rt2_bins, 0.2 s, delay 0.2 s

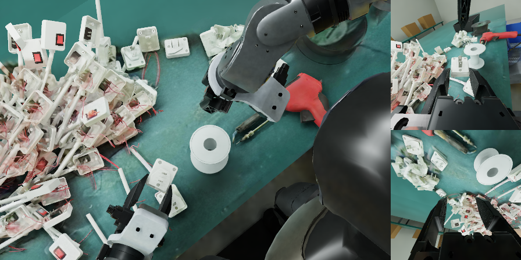R 275 -34 135, 31 2 -95, -43 89 -12, 53. L 219 123 93, 52 -81 -26, -84 -45 -30, 34. Camera 63 165 770, 27 -20 -94, -62 -78 -1

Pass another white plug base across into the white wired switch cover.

0 129 122 123 129 130 123 91 123 133 126 127 131 134 180
